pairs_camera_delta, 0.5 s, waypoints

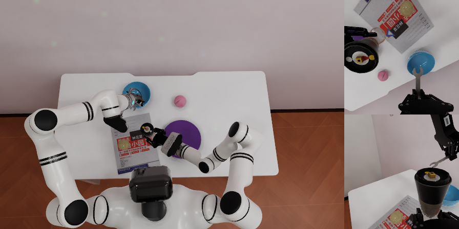R -102 89 1252, -74 -31 59, 54 -80 27, 35. L -147 -75 1205, 16 -15 97, -86 -50 7, 10. Camera 1392, 1 -32 -95

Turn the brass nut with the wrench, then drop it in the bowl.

R: position x=+27 y=+2 z=-2 rotation rx=+0.0 ry=-0.6 rz=+0.2 grip=-35 | L: position x=-14 y=-19 z=+61 rotation rx=+4.7 ry=+0.5 rz=-6.2 grip=-10
